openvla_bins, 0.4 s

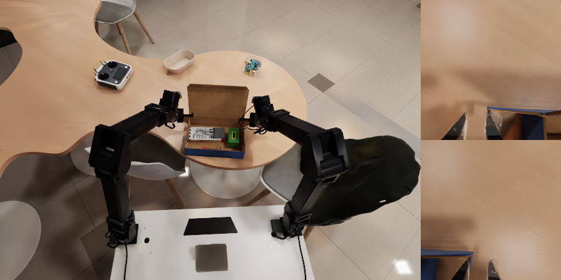R 209 -86 989, 2 -8 100, 100 8 -2, 14. L -155 -109 1001, 5 -9 100, 100 3 -5, 14. Camera 875, 1 -53 -85

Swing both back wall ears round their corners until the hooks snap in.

133 119 134 148 95 88 24 127 117 135 146 165 166 23
